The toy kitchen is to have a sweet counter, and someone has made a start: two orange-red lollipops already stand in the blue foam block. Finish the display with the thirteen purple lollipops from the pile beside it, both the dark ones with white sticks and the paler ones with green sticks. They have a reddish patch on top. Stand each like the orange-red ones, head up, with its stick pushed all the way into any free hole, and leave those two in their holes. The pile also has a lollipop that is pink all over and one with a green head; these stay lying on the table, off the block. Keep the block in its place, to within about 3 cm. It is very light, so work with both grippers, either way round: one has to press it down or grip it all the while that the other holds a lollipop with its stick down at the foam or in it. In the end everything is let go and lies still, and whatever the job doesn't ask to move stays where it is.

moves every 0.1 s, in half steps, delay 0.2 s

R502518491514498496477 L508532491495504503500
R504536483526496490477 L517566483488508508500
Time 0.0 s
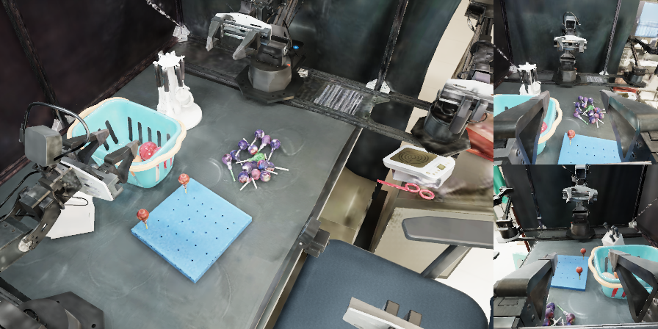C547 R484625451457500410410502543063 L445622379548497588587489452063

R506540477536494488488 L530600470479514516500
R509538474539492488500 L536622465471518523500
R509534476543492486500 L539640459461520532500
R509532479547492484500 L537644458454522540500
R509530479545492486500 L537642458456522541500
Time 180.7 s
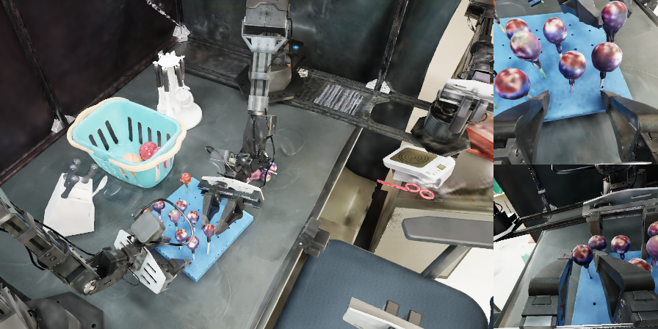C547 R480677365459510409412523542023 L464693364558557558570501429063

R495532488530506486490 L487522494492496506500
R497532497522504489490 L485524493492496506500
R500534503515502491490 L485524493492498506500
R502532507509500495490 L485522493492498506500
R504532508508500496490 L486520491492498506500
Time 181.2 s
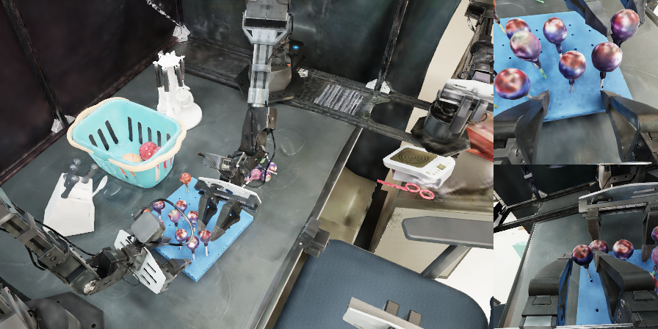C547 R478677362457524413415522548023 L464693365558557559571501429063

R504532508508498496490 L485520493492496506500
R504534508508498496490 L485520493492496506500
R504532508508500496490 L485520493492496506500
R502532510508500496490 L485522493492496506500
R504532508510500498490 L485524493491498508500
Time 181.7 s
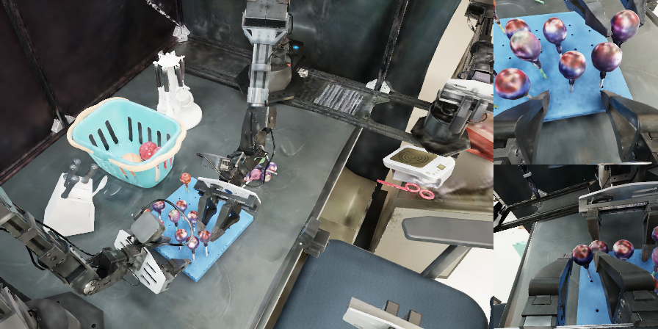C547 R478677362458525413415523548023 L464693365558557559570501429063

R504532508508500499490 L487524494492498506500
R504532508507500498490 L485526493491496508500
R505534509507500498490 L486522491492496506500
R502534510508500499490 L486520491492498506500
R504532508510500498490 L485520493492498506500
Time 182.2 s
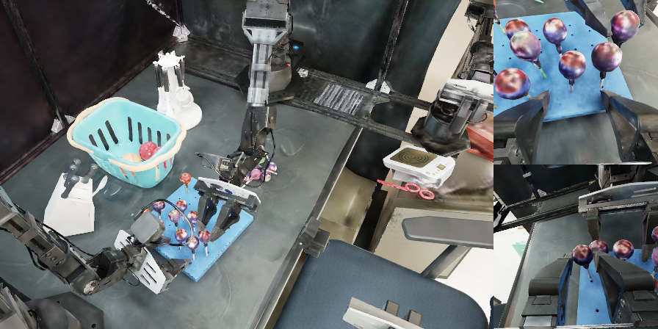C547 R478677362457525413415523548023 L464693365558556559571501429063

R502532510508500496490 L485524493491498508500
R501530508507500498490 L485522493492498506500
R504532508508498499490 L488518493492498506500
R504532508507500498490 L485518493491496508500
R507528516508500496490 L485518493492496506500
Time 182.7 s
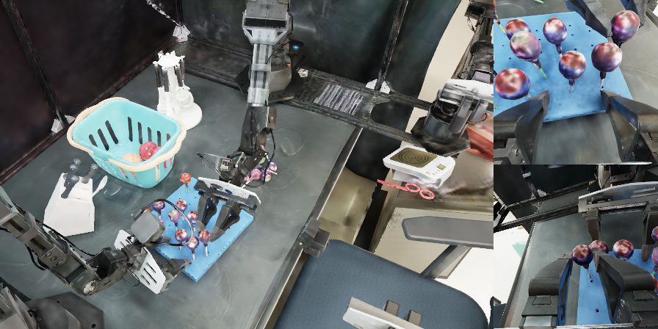C547 R478677362457525413415523548023 L464693365558557559570501429063

R511522525507500498490 L485520493492498506500
R509500523507498498490 L485522493492496506500
R508484519507496498490 L486526491492498506500
R501484514495496506490 L488524493492498506500
R496488515480500515490 L485524493492498506500
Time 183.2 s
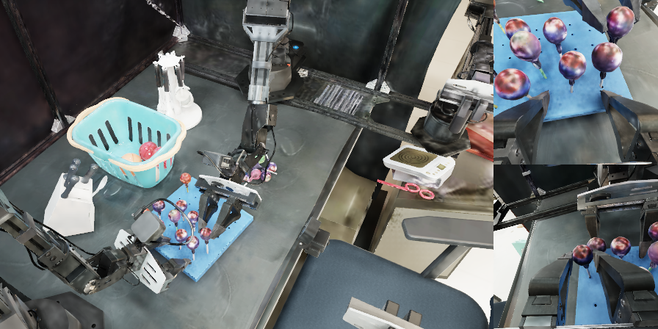C547 R479678364459528413415523548023 L464693365558557558571501429063

R504486514469496516490 L486522491492498506500
R514500514469492516490 L485522490492496506500
R514504511481494510490 L485522490491496508500
R506508508492496506490 L485522490492498506500
R503508505 L485522493492498506500
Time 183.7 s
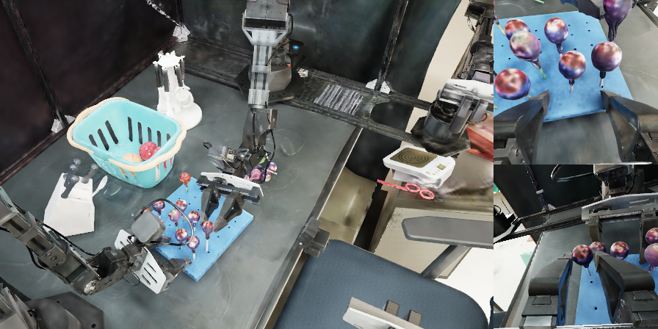C547 R480674366459507409412523541023 L464693365558557559571501429063

R502512507 L486524491492498506500
R501510506 L486524491492498506500
R499510504 L485522490492498506500
R499506504 L485522490491498508500
R499508504 L485520490491498508500
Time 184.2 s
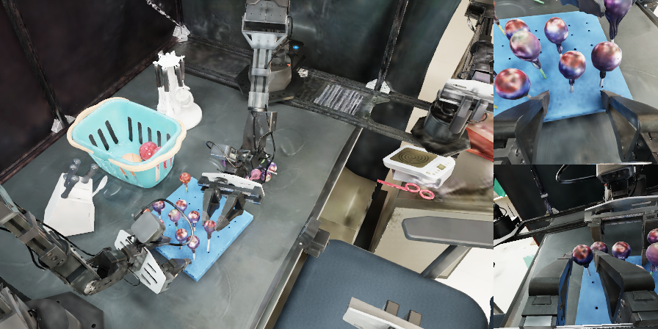C547 R480675366460506408411523540023 L464693365558556559571501429063

L485520490491498508500
L485522490492498506500
L484524492492498506500
L484526492492498506500
L484524492492496506500
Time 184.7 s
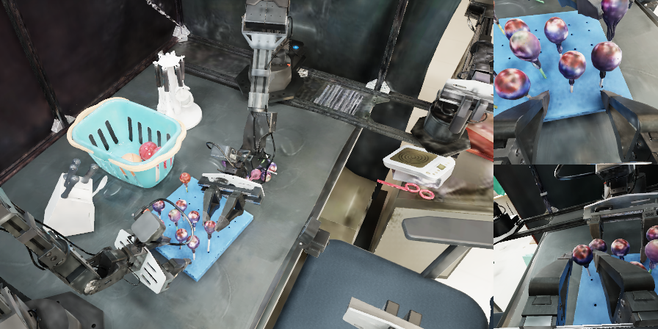C547 R481675367460506408411523540023 L464693365558557559570501429063

L485522493492496506500
L486522491491496508500
L486522491491496508500
L486522491491498508500
L484522492492498506500
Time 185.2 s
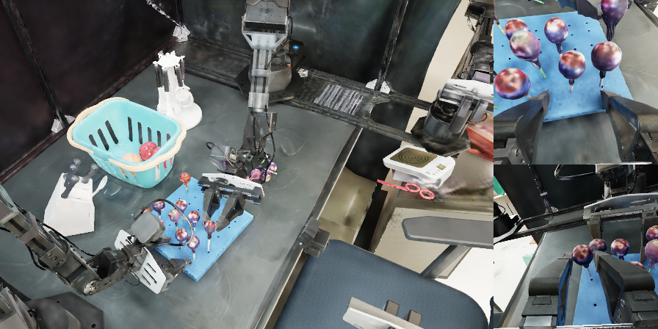C547 R481675367460506408411523540023 L464693365558556559571501429063

L485520493492498506500
L486520491492498506500
R500502503 L485520490491498508500
R500508503 L485520490492498506500
R500510500501502498490 L485520493492498506500
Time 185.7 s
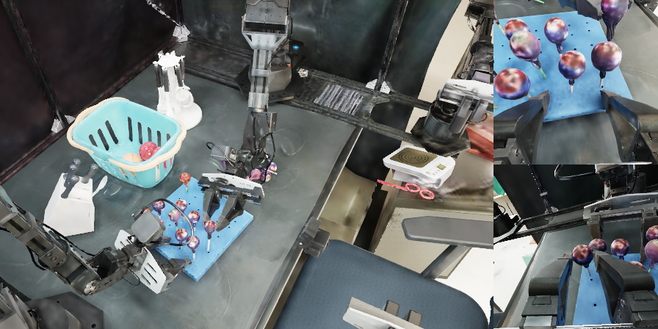C547 R481676367460506408411523540023 L464693365558557559571501429063

R500506500 L485524493492498506500
L486524491492498506500
L485524490492496506500
L485522493492496506500
L484522492491496508500
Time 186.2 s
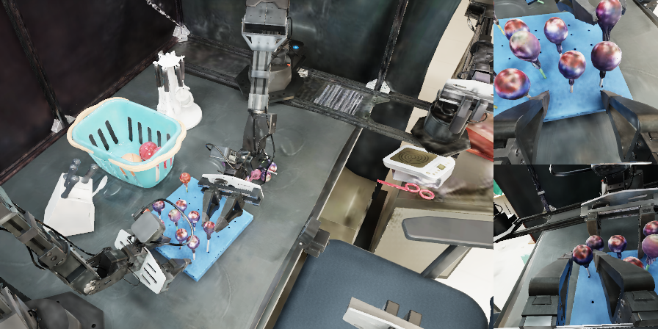C547 R480677367459507409412523541023 L464693365558557559570501429063

L485522490491498508500
L485522490491498508500
L485522493492498506500
L485522490492498506500
R501496498 L485524490492498506500
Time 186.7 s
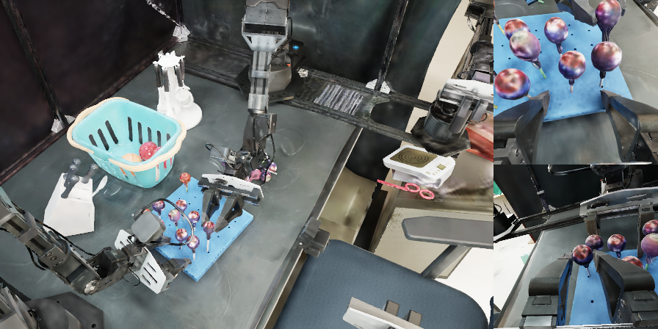C547 R480677367459507409412523541023 L464693365558557559571501429063

L485524490492498506500
R501496498 L484524492491496508500
L486522491491498508500
L485520493491498508500
R501496498 L484520492491496508500
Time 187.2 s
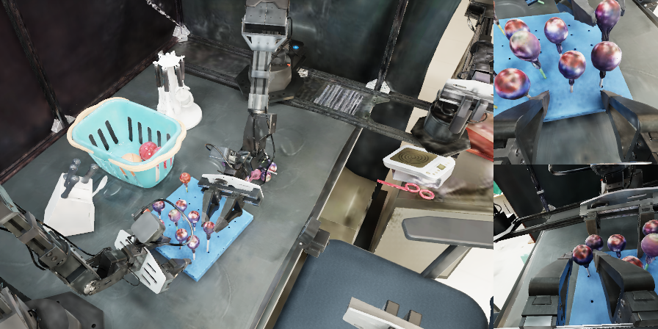C547 R480677367459507409412523541023 L464693365558557559571501429063

L485520490492498506500
L486522491492498506500
L485524493492498506500
R503496497501498498490 L485526490492496506500
R505496497503498497490 L486524491492498506500
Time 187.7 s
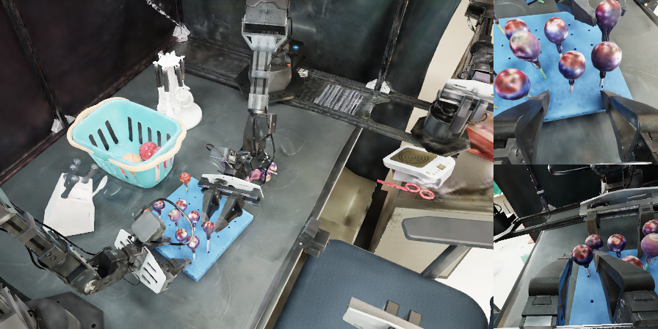C547 R480677367459507409412523541023 L464693365558557558570501429063

R504496498 L485522493492498506500
R501496498 L484522492491496508500
R500496500 L485520490491496508500
R502498501 L485522490491498508500
R499498504500500497490 L484522492492498506500
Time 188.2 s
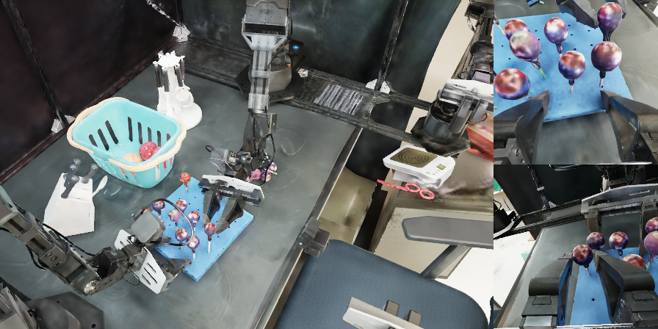C547 R480678367460509409412523541023 L464693365558557559571501429063

R501494506 L485524493492498506500
R501498506 L485524493492498506500
R500500503503500497490 L485524490492498506500
R498500499508500496490 L486522491492496506500
R495504493514502493490 L485522490491496508500
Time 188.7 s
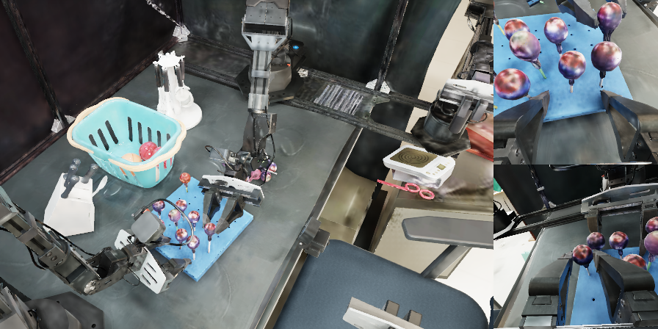C547 R480678367460509409412524541023 L464693365558556559570501429063

R495506488523504491490 L484522492491498508500
R494506482529504490490 L484522492492498506500
R494506482527504489490 L485522490492498506500
R493502484525504489490 L485522490492498506500
R498504490515502491490 L485522490492498506500
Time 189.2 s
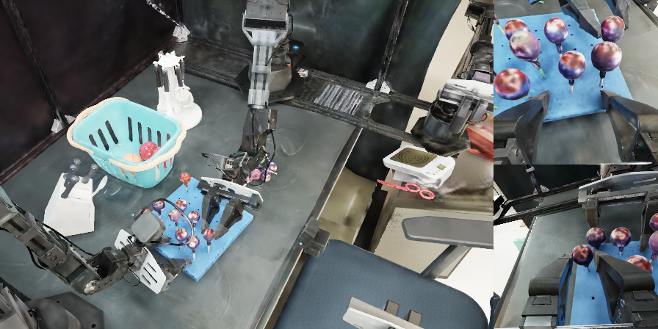C547 R480681364459527413414520546023 L464693365558557559570501429063

R497504497508502494490 L485524490491498508500
R497504500 L484524492491496508500
L484526492491496508500
L484524492492498506500
R497502503 L484524492492498506500
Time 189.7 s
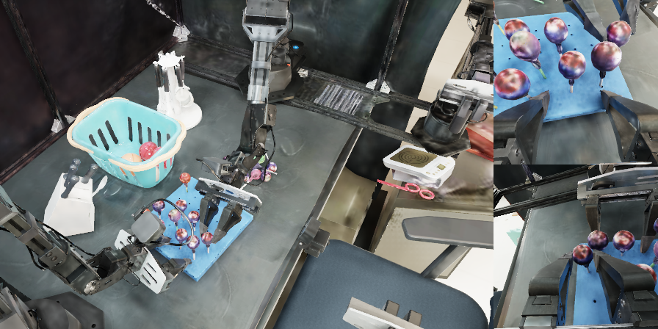C547 R479681363459534415415519549023 L464693365558557559571501429063

R497504503 L486522491492498506500
L485522490491496508500
L484522492491496508500
R499498502500500500514 L484524492491496508500
R499494502500500500509 L485524490491498508500
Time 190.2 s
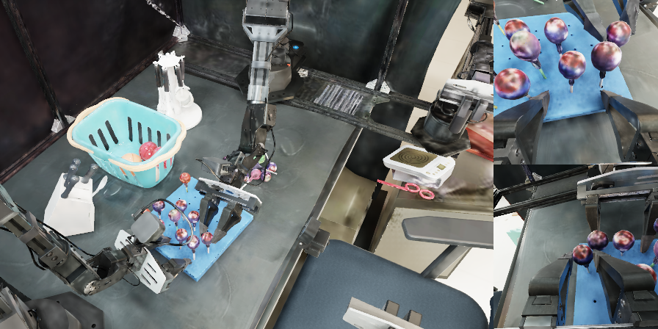C547 R479681363459534415415519549023 L464693365558556559571501429063

R509476520500498500506 L484524492491498508500
R518460538 L485524493491498508500
R527446561497500469500 L484522492491498508500
R537444575498502436500 L485520490492498506500
R532456581503512414500 L485518490492496506500
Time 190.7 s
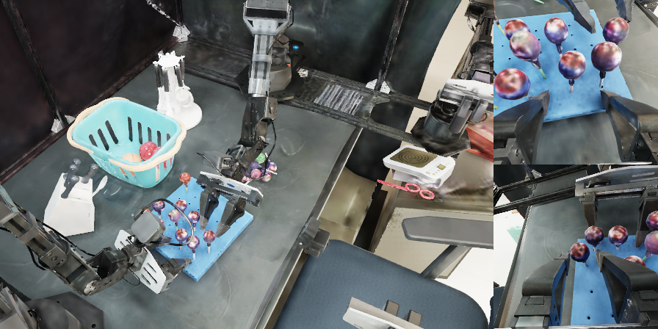C547 R482678369462538416416525549031 L464693365558556559570501429063

R518470582511518408500 L484520492491496508500
R514486574518528406500 L484522492491498508500
R511494569527534408500 L486524491492498506500
R510500563536542416500 L485524490492498506500
R507498558543544426500 L486522491492498506500
